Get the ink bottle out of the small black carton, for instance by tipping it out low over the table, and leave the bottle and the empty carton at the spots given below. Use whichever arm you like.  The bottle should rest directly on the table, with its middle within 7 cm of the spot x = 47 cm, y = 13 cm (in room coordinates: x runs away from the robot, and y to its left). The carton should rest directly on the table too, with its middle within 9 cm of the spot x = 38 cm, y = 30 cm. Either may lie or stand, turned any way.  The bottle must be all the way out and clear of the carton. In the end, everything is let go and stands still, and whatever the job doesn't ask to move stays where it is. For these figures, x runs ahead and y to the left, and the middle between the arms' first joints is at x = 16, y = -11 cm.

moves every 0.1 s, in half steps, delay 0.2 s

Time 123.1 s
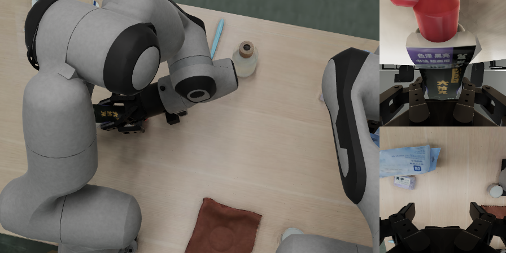C571 R588758350500600499475499403085e561674235 L446817367409536482520500402048e463686347

L432522487508502466490
L449508492504502477490
L449508490504502479490
L447512488504502477490
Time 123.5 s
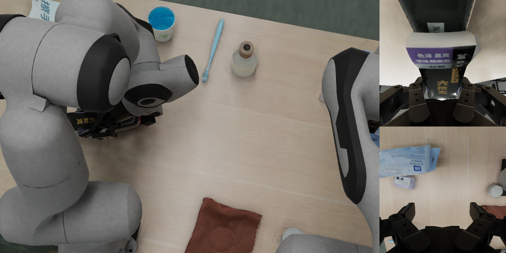C571 R588758350500600499475499403085e561674235 L432821365420558484520500402048e453676335

L437510482505500475490
L443512479504500479490
L466520482503502485490
L476522480502502487490
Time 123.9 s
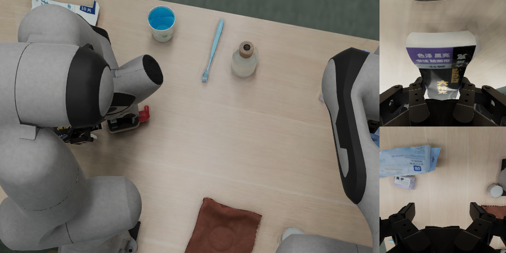C571 R588758350500600499475499403085e561674235 L422823362430569485520500402048e448671325

L475516487502500489490
L478512490502500489490
L484510491503502493490
L486508492501502494490
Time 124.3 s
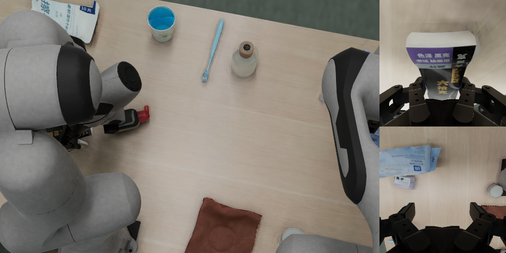C571 R588758350500600499475499403085e561674235 L417826358436576487520500402048e444670323

L491504496
L495508497
L498510498
L497516496
